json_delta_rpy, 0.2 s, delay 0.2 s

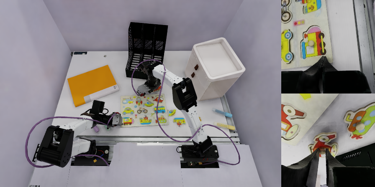R 415 -78 34, 0 -1 -100, 76 65 0, 12. L 162 142 25, 4 -85 -52, -99 4 -14, 0. Camera -169 9 957, 51 2 -86, 0 -100 -2

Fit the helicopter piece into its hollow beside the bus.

{"right": {"position": {"x": -12.1, "y": -0.3, "z": 1.0}, "rotation": {"roll": 0.0, "pitch": 0.1, "yaw": -7.4}, "grip": 0.00}, "left": {"position": {"x": 0.0, "y": 0.6, "z": 0.0}, "rotation": {"roll": 0.0, "pitch": -0.3, "yaw": 0.0}}}
